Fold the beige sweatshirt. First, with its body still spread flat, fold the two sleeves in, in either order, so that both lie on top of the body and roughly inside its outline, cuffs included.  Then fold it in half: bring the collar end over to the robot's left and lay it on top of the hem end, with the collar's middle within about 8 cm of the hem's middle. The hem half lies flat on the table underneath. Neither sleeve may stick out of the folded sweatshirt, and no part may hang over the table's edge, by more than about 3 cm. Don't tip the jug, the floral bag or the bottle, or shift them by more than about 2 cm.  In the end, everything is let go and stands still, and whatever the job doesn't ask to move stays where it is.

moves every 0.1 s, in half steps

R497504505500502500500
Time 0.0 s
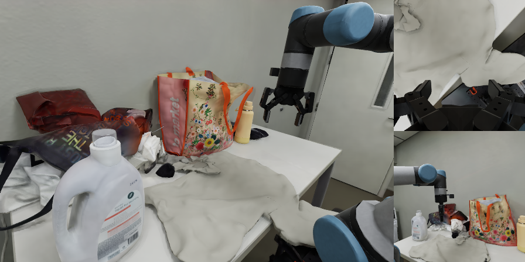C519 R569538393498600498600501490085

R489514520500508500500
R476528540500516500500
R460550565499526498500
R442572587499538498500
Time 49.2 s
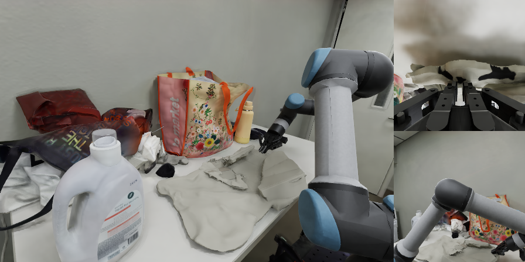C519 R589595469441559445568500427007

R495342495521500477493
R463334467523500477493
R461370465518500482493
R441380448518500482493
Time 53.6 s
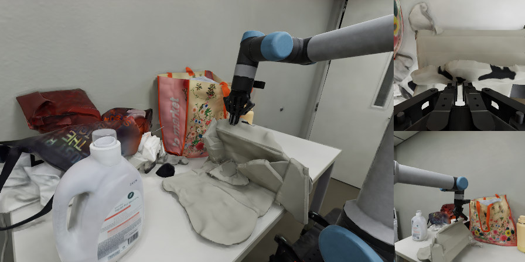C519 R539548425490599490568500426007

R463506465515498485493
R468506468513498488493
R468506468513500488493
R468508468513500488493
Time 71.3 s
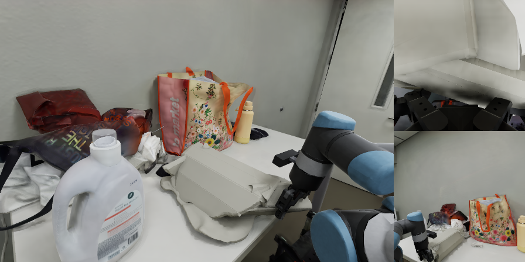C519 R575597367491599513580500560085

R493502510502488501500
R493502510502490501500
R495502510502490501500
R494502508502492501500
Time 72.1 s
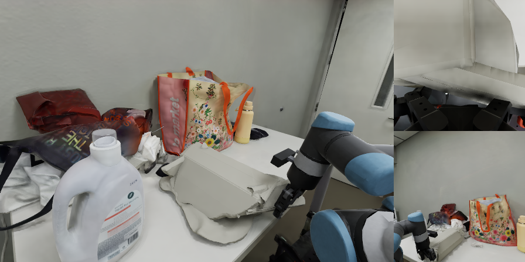C519 R573597369488598515575499566085

R495502505501492502500
R495502505501492502500
R495502505502492501500
R495500505502492501500
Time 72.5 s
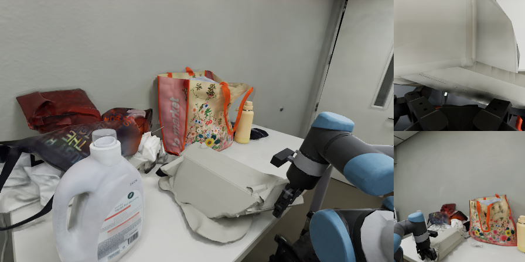C519 R573598370487598515573499569085

R494500508502492501500
R495500505501494502500
R497502505
R499502502
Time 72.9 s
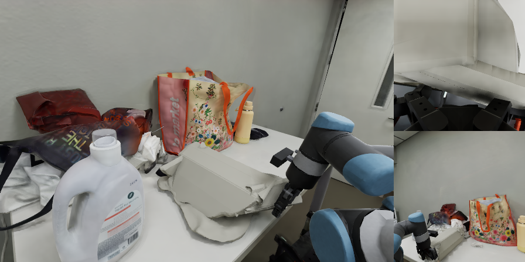C519 R573598371486598516571499571085

hold
hold
hold
hold
R506494492495506497500
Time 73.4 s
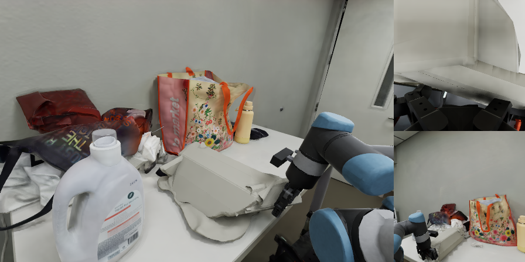C519 R573598371486598515571499571085

R514488484490512495500
R520482476485518490500
R522480475487518489500
R527458471484520486500
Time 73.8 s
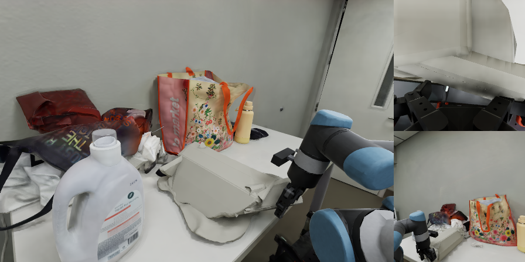C519 R575597368490599511575501567085

R532436468481520485500
R533396470480512483500
R534362474482504482500
R528338488488496487500
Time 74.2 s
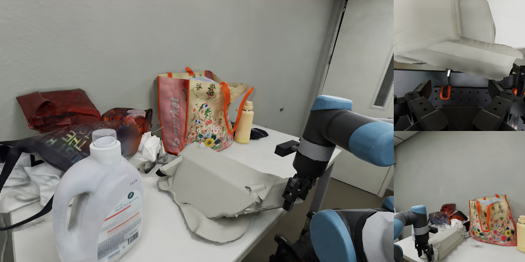C519 R578587365497600503578501562085

R523322500491490490500
R514360504496490495500
R512356513499488496500
R510352520499488498500
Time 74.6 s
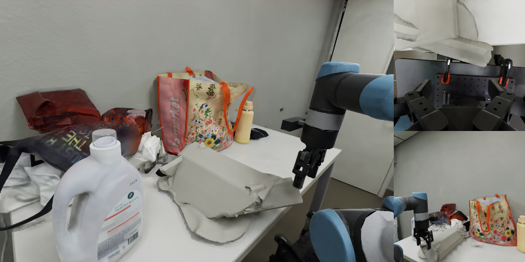C519 R580568365499600500576501565085

R507382517499490498500
R506414513500492500500
R504448507
R503472503
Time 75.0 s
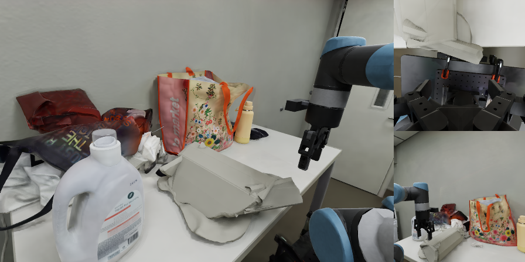C519 R581557367500600499573501568085

R501484502
R501490502
R501494502
hold
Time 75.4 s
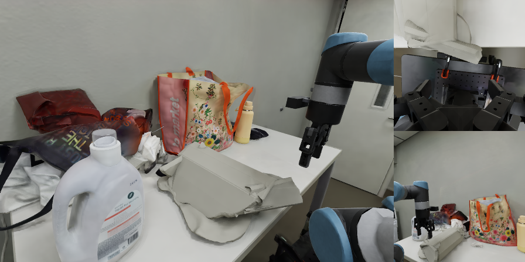C519 R581556367499600499573501568085

hold
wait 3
R498520501502504499500
R493564498502508501500
R488620493505514503500
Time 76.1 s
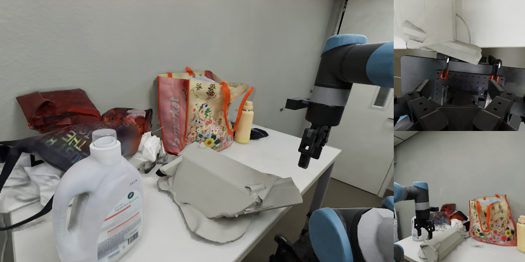C519 R581557367500600500574500568085

R484668486505518505500
R481690478506520507500
R485670475506518507500
R488622480505512505500
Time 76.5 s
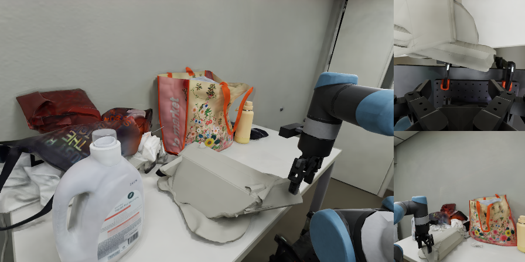C519 R579578366498600503579500561085

R494576485503508503500
R495542491
R496522495
R497510497
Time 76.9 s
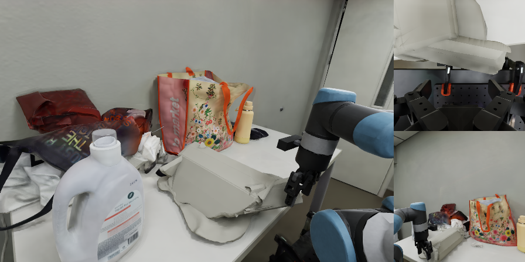C519 R579585365497600504581500559085

R497506497
R499504496
hold
hold
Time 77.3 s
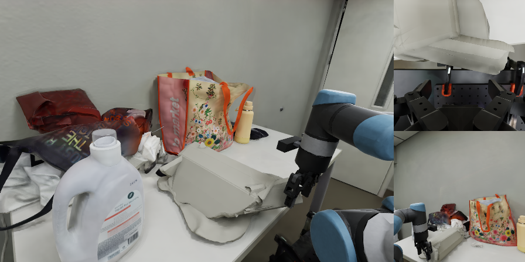C519 R578586364497600504581501559085

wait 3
R501500502
R499502502500498500500
R497502505
R497504505502496501500
R495506505
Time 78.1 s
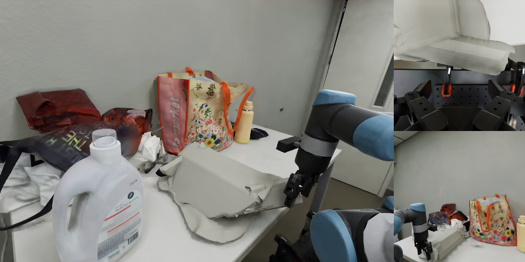C519 R578586364496600504580501560085

R495506505
R495508505502496501500
R497508505
R497506503
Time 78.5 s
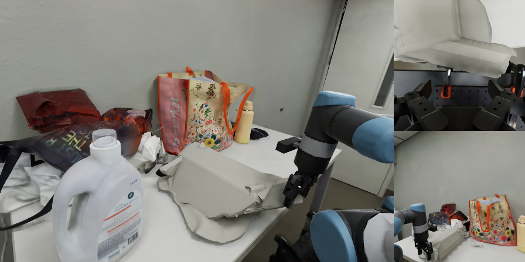C519 R578586365496600505579500561085

R497506503502496501500
R497506503
R497506503
R497506505502496501500
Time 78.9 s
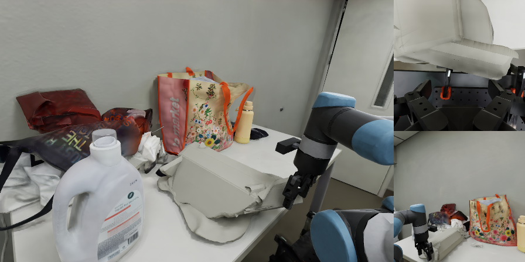C519 R577587365495600506578500562085

R495506505
R495508505502494501500
R495508505
R495508505
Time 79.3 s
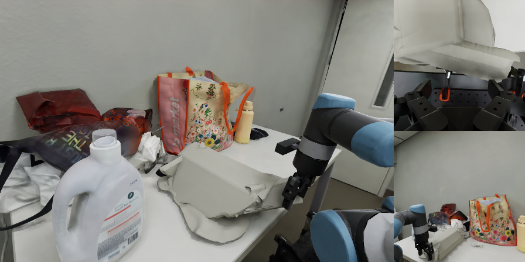C519 R577588366495600506577500563085

R495508505501496502500
R495508505
R495508504501496502500
R497508505502496501500
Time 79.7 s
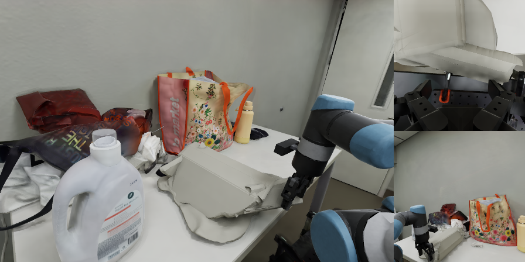C519 R576589366494600507576500565085

R497508505
R497508505502496501500
R495506505
R495506505502496501500
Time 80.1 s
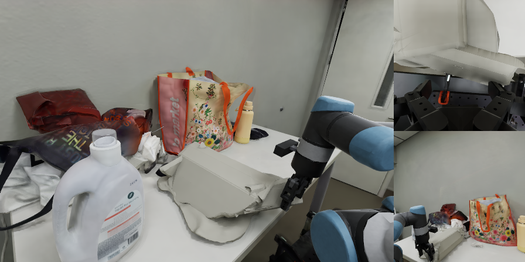C519 R576589367493599508575500566085

R497506505
R497506505
R497506505502496501500
R495506505
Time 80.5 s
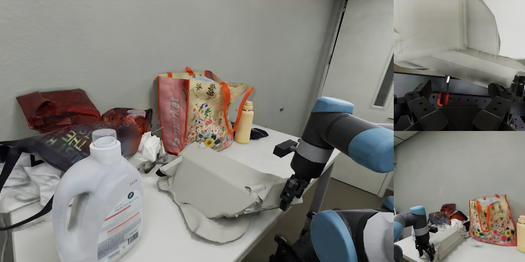C519 R576590367493599508574500567085

R495506505502494501500
R495506505
R495506505
R495506504502494501500
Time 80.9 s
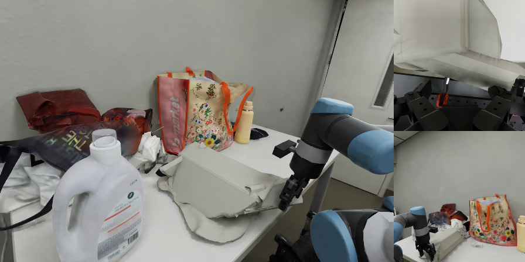C519 R575590368492599509573499568085

R495506504
R495506504
R495506504
R495506504501496502500
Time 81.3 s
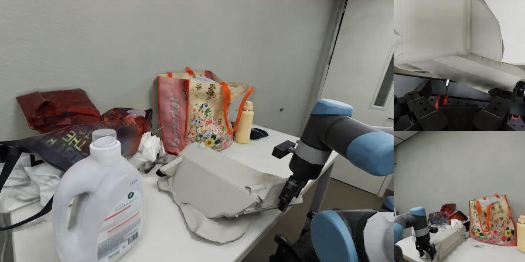C519 R575591368491599510572499570085

R495506505
R495506505502496501500
R495506505502496501500
R495506505
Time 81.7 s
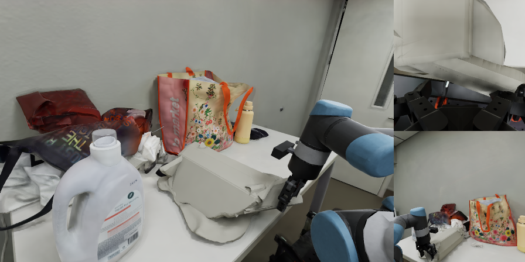C519 R574591369491599510571499571085

R495506505502494501500
R495506505
R497506503
R497506503
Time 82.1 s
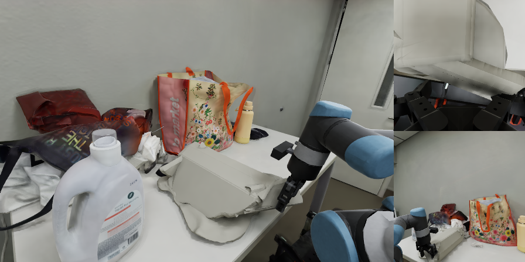C519 R574592369490599511569499572085

R495506504502496499500
R495506504
R495506505502496501500
R495506505
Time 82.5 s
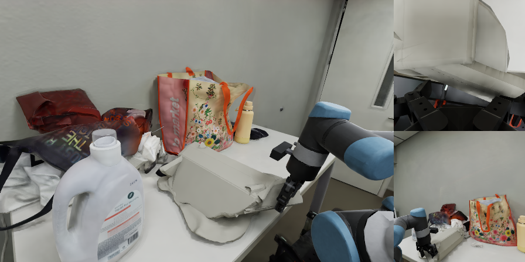C519 R573593370490599512568498573085

R495506505502496501500
R495506505502494501500
R495506505
R497506503
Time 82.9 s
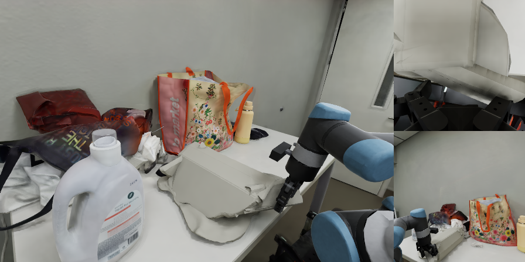C519 R573593370489599512567498574085

R495506504
R495506504502496501500
R495506504
R495506505
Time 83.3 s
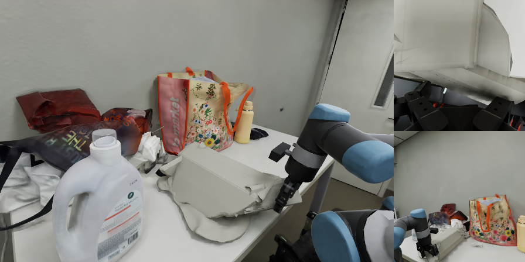C519 R572594371489598513566498575085

R495508505502494501500
R495508505
R495508504
R495508504501494502500
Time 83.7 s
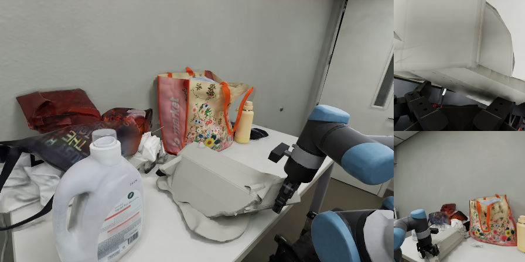C519 R572594372488598514565497576085

R495506504
R495506504
R495506504502496501500
R495506504
